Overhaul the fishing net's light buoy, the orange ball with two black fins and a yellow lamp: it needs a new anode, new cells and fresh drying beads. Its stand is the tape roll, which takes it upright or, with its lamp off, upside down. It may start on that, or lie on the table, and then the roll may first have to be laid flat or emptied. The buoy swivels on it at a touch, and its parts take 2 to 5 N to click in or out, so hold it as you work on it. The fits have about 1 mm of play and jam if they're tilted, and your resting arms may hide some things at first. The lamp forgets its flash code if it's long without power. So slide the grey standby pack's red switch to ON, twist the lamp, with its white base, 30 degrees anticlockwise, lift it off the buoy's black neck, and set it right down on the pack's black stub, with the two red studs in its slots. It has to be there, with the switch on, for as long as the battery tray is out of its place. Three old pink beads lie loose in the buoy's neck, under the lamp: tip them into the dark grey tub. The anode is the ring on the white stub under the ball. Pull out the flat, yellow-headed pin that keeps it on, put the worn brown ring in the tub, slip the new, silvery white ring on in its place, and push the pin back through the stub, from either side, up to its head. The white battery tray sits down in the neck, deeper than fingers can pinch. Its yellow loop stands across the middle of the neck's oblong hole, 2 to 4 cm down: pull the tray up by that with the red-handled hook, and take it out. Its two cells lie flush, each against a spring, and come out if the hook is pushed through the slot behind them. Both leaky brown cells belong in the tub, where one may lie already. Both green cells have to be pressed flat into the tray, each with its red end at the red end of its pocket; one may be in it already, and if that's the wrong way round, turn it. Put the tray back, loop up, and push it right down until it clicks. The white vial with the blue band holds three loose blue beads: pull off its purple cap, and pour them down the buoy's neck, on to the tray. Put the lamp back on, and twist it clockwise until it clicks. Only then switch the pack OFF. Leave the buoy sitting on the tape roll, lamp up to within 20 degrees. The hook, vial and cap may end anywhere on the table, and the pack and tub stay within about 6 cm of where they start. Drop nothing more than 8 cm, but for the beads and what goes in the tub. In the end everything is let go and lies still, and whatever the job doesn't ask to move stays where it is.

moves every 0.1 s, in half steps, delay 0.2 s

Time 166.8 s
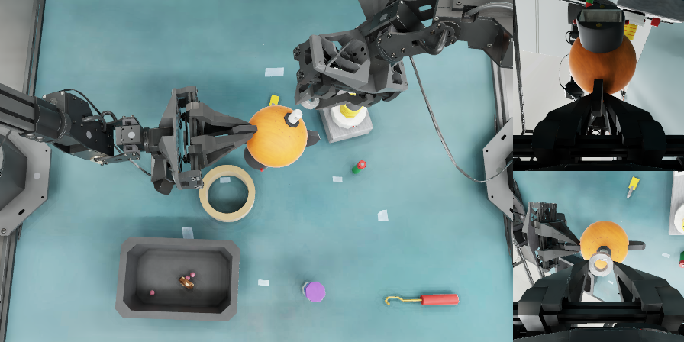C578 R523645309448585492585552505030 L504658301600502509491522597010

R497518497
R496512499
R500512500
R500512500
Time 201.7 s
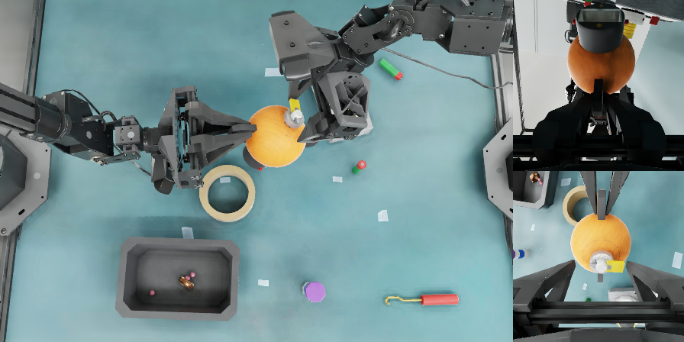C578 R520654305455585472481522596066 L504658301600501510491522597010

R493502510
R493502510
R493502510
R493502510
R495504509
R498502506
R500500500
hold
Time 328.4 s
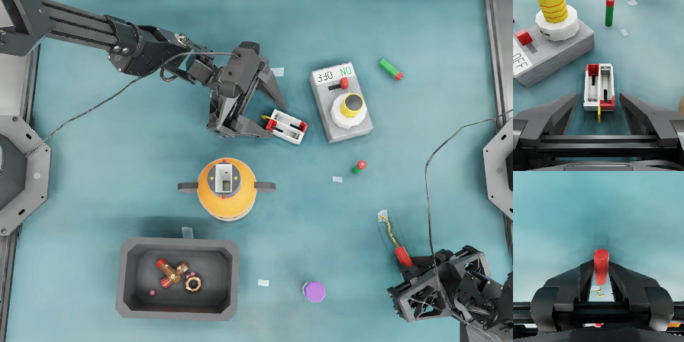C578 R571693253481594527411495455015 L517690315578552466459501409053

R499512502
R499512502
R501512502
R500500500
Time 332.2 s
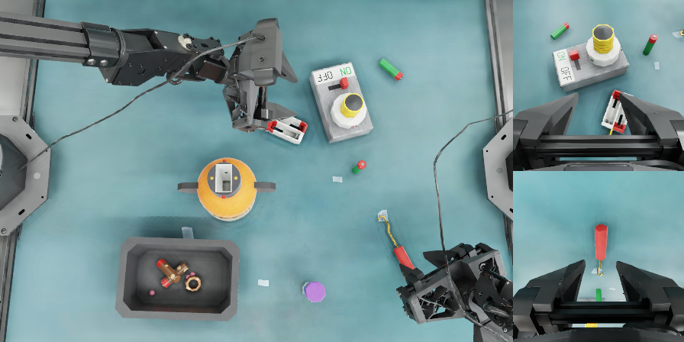C578 R572683253481594528411495455040 L525674318579562500497504400053

R495498494 L548488464499472504500
R495498494 L556492439499476504500
R495498494 L543492452499486502500
R497498497 L538492455499482504500
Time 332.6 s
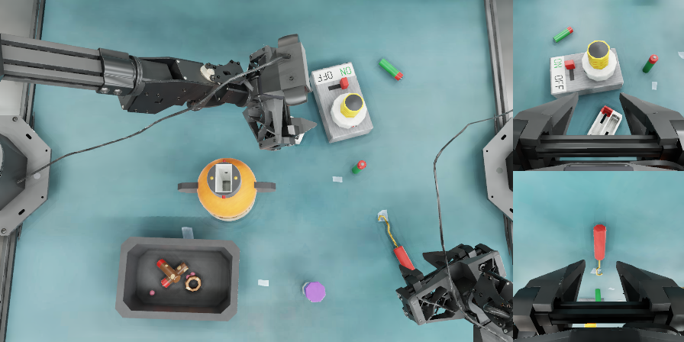C578 R571683253480594528411495455040 L532673311575564513515503401053

R497498497 L537496461498472506500
R497498497 L538502451496466505500
R497498497 L540500435497472503500
R497498497 L534496441499476502500
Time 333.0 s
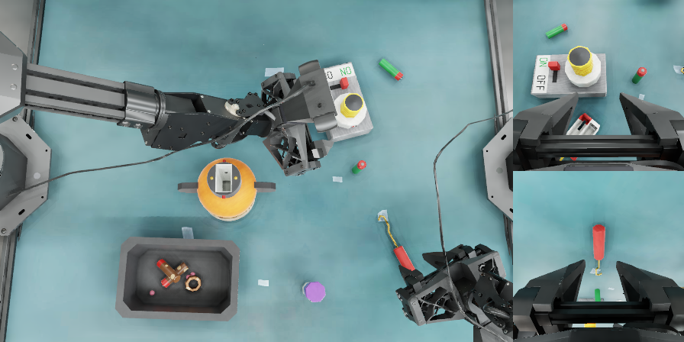C578 R571683253480594528411495455040 L537675304569568524532501405053

L526492462502484501500
L523490471502486501500
L521490477500486500500
L520490475501486498500
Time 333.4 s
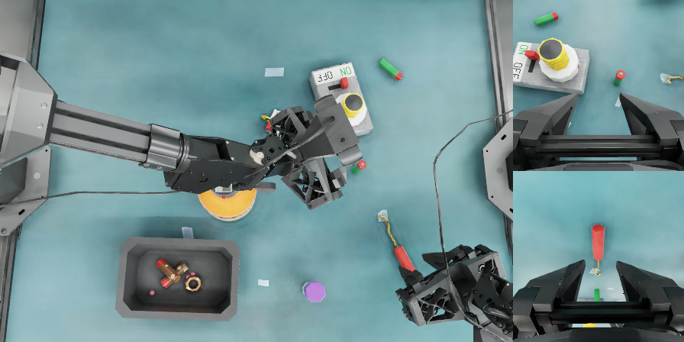C578 R571683253480594528411495455040 L540677297564570530541502409053

L520488475501490496500
L518486476501492496500
L516486480501492498500
L516486482501492498500
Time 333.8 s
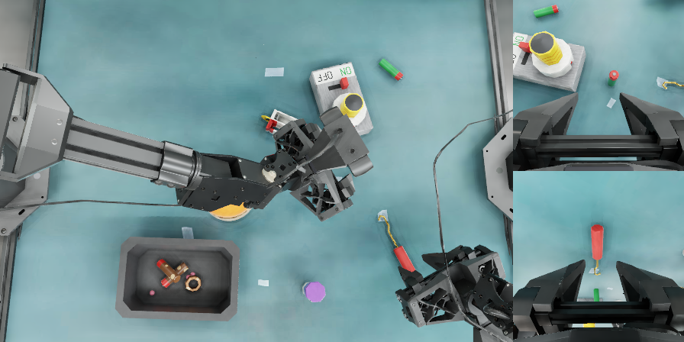C578 R571683252480594528411494455040 L541678294561572535549501413053

L518486480501494496500
L515484484501496496500
L512482487
L511480491
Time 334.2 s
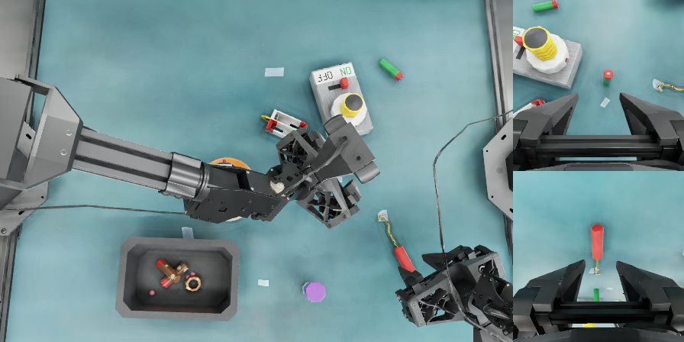C578 R571683252480594528411494455040 L542679292559572537553500415053

L512482495
L512482495
L512482495
L512482495
L510480495
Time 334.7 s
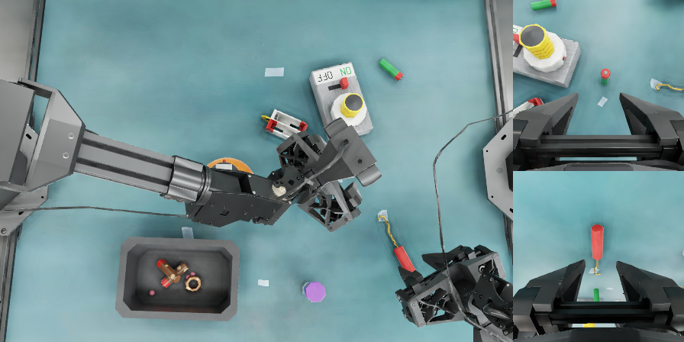C578 R571683252480594528411494455040 L542679291559572537553500415053

L510480495
L508484494
L507486496
L509484497
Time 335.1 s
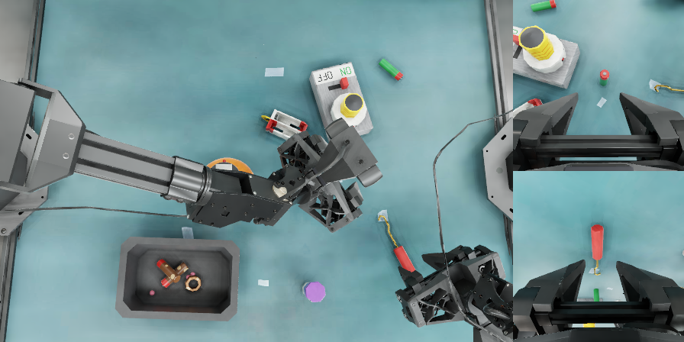C578 R571683252480594528411495455040 L543678291559572537553500415053

L505488497
L505490497
L503492497
L503492497
L503492497
L503492497
L503492497
L502492499
L502492499
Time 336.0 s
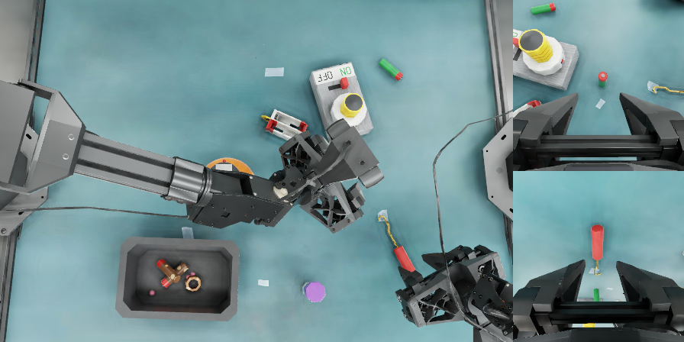C578 R571683252480594528411495455040 L543677291560571537553500415053

L502494501
L504492501
L502492499
L504492501
L502494499
L507502498500500500487
L510510495500500500487
L514520496502500501492
L513522498
L516522503
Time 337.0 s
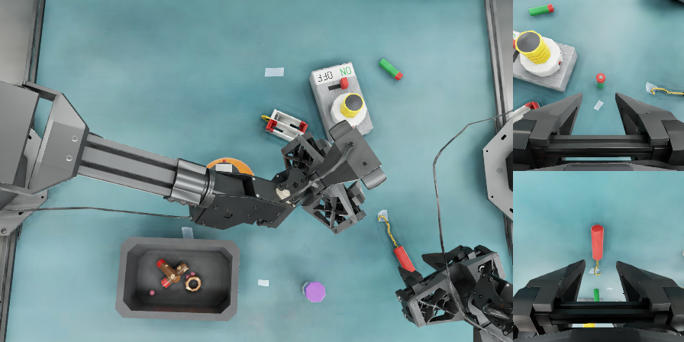C578 R571683252480594528411495455040 L545679290560571537553500415041

L518522510
L519518514
L520518518
L514512517
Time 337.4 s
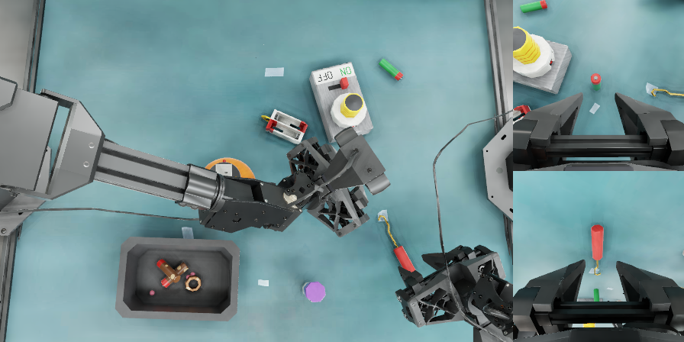C578 R571683252480594528411495455040 L547683290560571537552501415040

L511510520
L512510522
L512510522
L512510522
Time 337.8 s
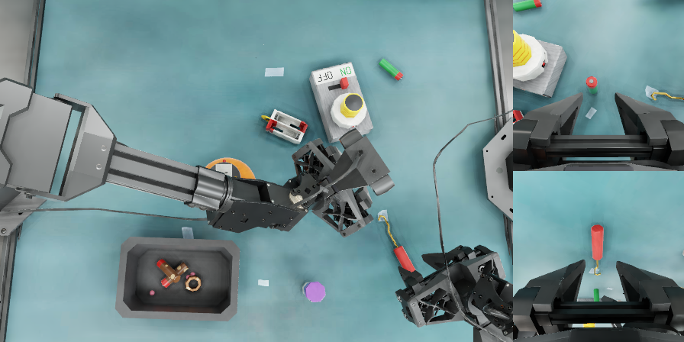C578 R571683252480594528411495455040 L549685290560571537552500415040

L513508520
L512510522
L511506520
L508502517
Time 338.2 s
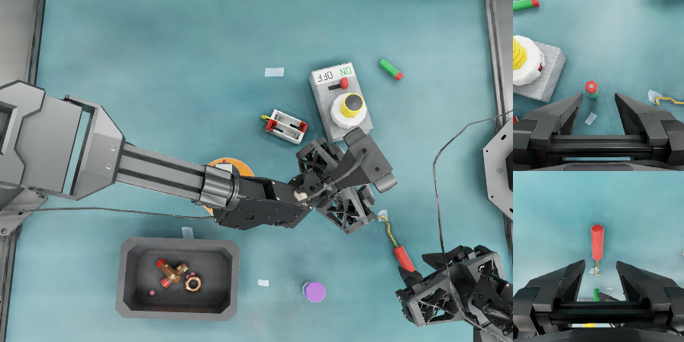C578 R571683252480594528411495455040 L551687291560571537552500415040

L504500516
L502498513
L502498515
L502498515
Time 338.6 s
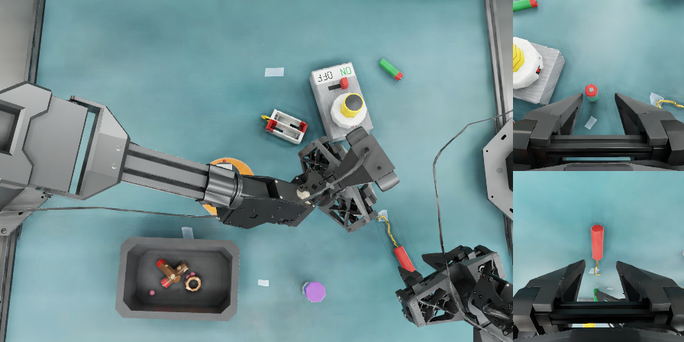C578 R571683252480594528411495455040 L552688292560571537552501415040

L502498513
L502498509
L502498509
L502500509
L502498507
L502498507
L500500508
L500500506
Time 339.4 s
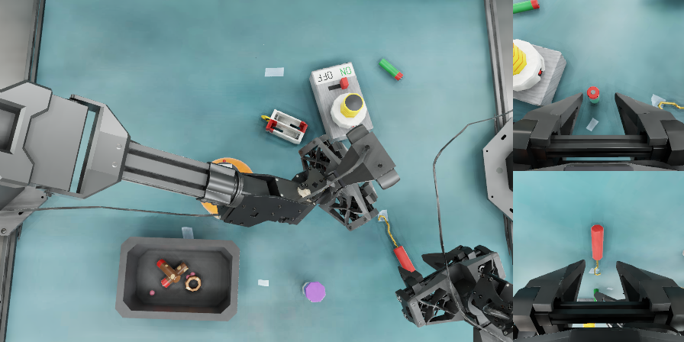C578 R571683252480594528411495455040 L552688293560571537552501415040

L499502504
hold
hold
hold
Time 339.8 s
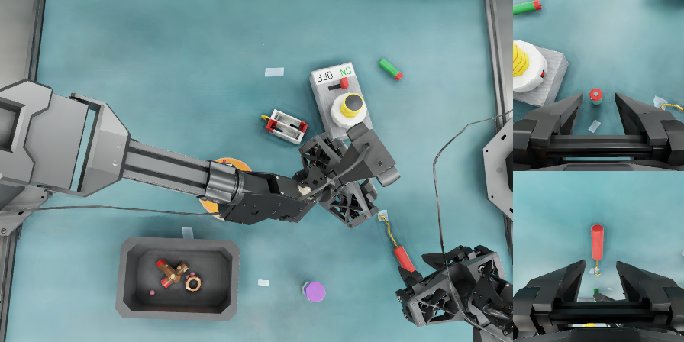C578 R571683252480594528411495455040 L552688293560571537553501415040

hold
L500500500500500500460
L500498500500500500460
L500498500500500500474
L498500499500500500488
L500500500498500499488
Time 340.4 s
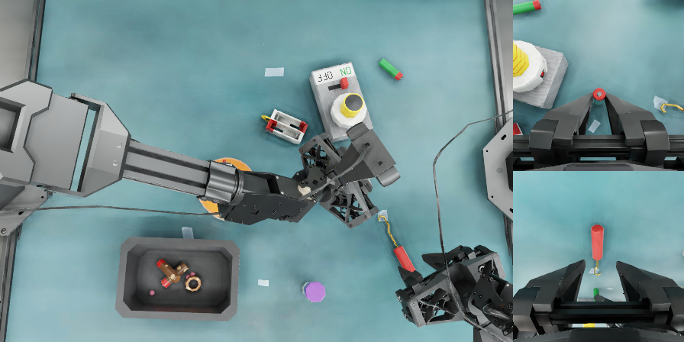C578 R571683252480594528411495455040 L552688293560571537552501415013

L500498500500500500488
hold
hold
hold
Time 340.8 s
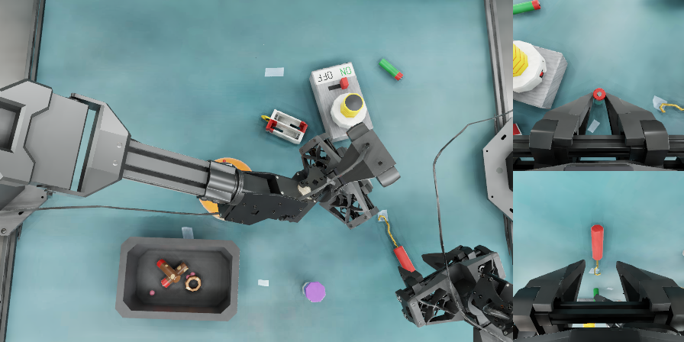C578 R571683252480594528411495455040 L552688293560571537552501415013

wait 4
L500476500
L501450498499498498490
L498436501493494489490
L498424501489490482490
L493432504482488476490
L487446509479486473490
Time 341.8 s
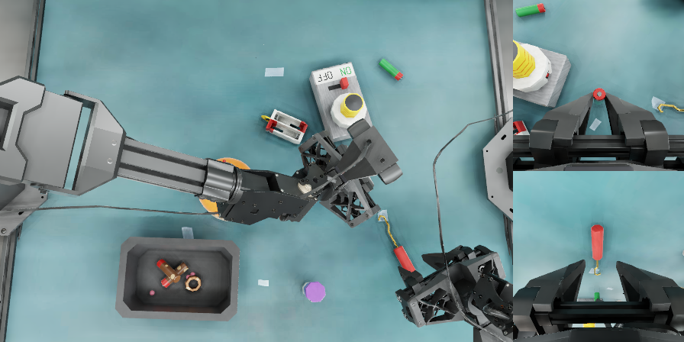C578 R571683252480594528411495455040 L552682293561570537555497416013

L484454512475486472490
L482458511473486471490
L481460507471488473490
L481464507468490474490
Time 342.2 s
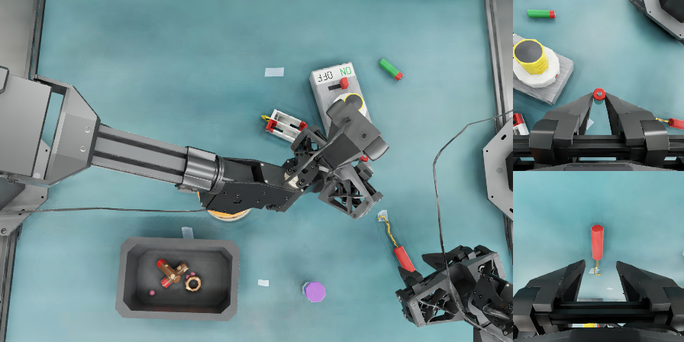C578 R571683252480594528411495455040 L550675295568565533561474425013

L479466506468490476490
L476472510466490480490
L476478512465490483490
L473478513463490483490
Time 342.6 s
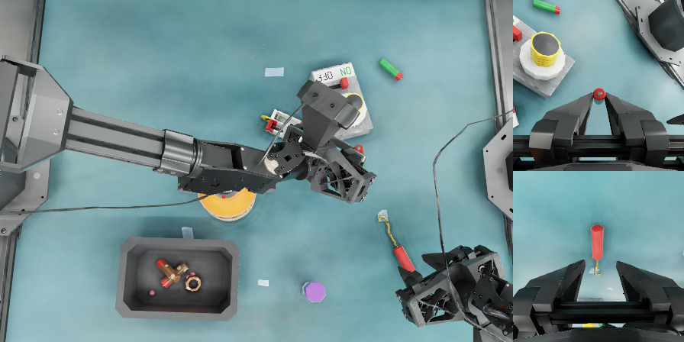C578 R571683252480594528411495455040 L548671296575561526561450439013

L471482512462488487490
L469486512464490489490
L470488518465488492490
L470490524466486494490
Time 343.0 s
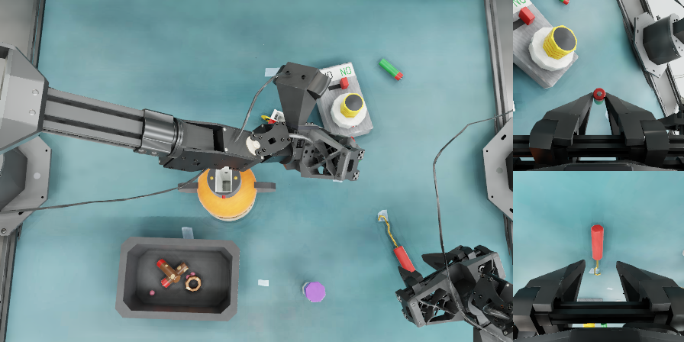C578 R571683252480594528411495455040 L544669298579559518560431459013

L471490529468484495490
L469492528466482494490
L471498498465496498490
L475504465464510502490
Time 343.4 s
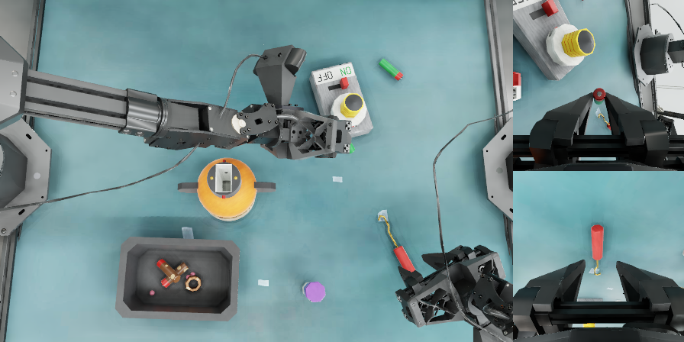C578 R571683252480594528411495455040 L540668302580559513561422482013

L474504476465504504490
L473500498469492505490
L473498521473486507490
L470498531476484505490
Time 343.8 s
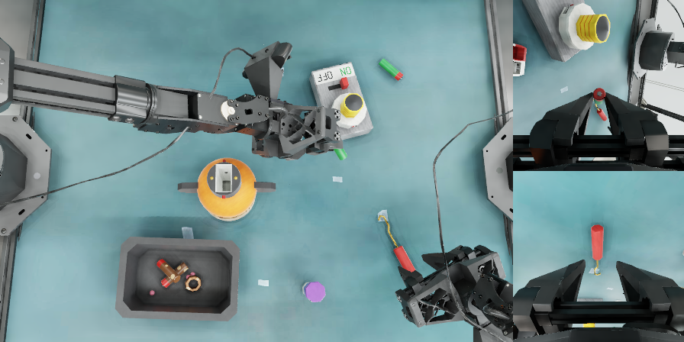C578 R571683252480594528411495455040 L537668299579561500561421501013

L468500524471484508490
L467500519466482509490
L467502513465484513490
L467504511463484514490
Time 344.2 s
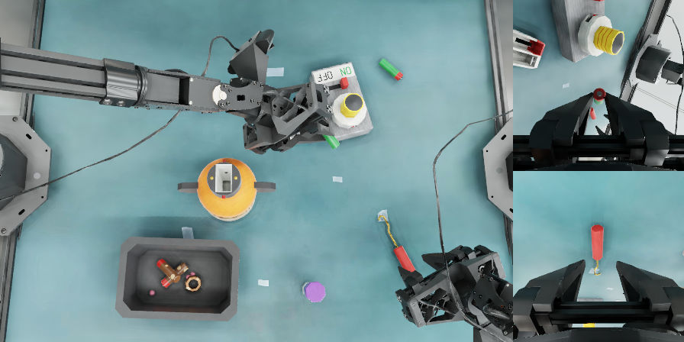C578 R571683252480594528411495455040 L533667303577564497562426524013

L466506511464484515490
L467506513466482515490
L467508513468480518490
L467512511467480521490
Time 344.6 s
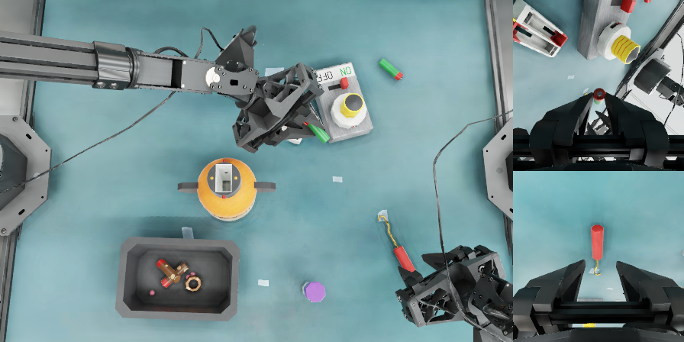C578 R571683252480594528411495455040 L529668306573568490564439547013

L471510512468478522490
L476508512470478523490
L480508513475478522490
L480512511474476524490
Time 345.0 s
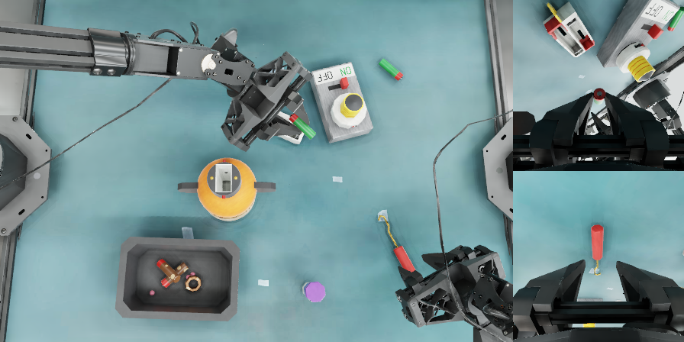C578 R571683252480594528411495455040 L524670307564575485563460566013

L480516511476476526490
L482524511478474527490
L483530509479474527490
L483534509481474530490
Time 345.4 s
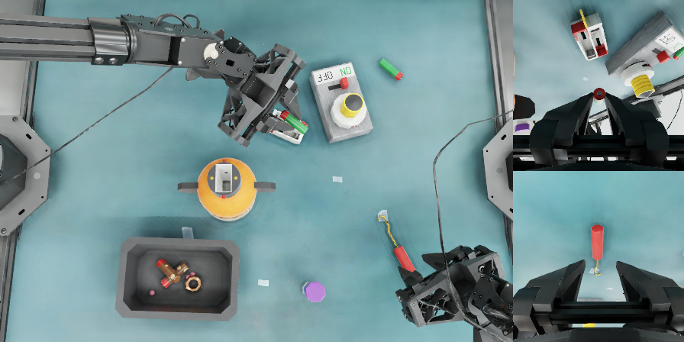C578 R571683252480594528411495455040 L521672309554582482555482582013

L483536509486476527490
L483536508489480524490
L488528505491486516490
L495524503495492511490
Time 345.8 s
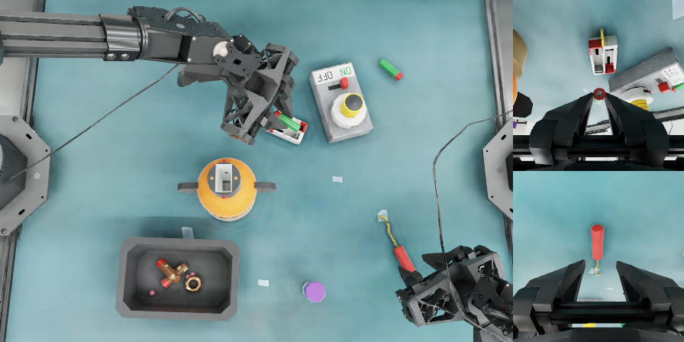C578 R571683252480594528411495455040 L518676311544588482545496589013

L498526501496494507490
L496528499496496505490
L496526499497496503490
L496528499497496503490
